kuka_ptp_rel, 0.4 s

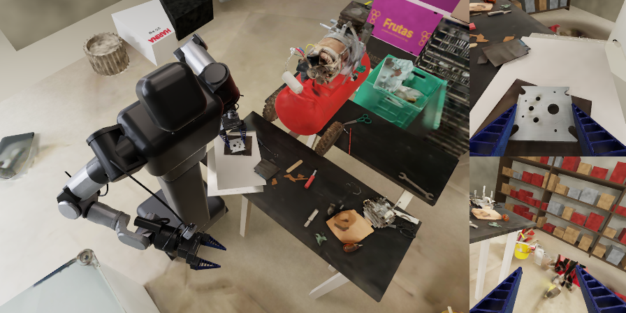R joints 18 -40 20 -123 -8 -9 -93, 376 -145 119, 86 52 2, 48 -81 34, 68. L joints 78 26 5 -109 -27 -57 57, 26 268 29, 83 -41 -38, -44 -90 1, 71. Camera 586 -287 1151, -39 38 -84, 69 72 1

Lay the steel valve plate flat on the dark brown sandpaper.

R: PTP_REL {A1 -4.96, A2 -4.95, A3 6.57, A4 7.20, A5 5.98, A6 -13.55, A7 -3.09}
R: GRIP(66.3)
L: PTP_REL {A1 -2.32, A2 -0.50, A3 -0.19, A4 3.96, A5 0.42, A6 -1.34, A7 0.55}
L: GRIP(83.5)
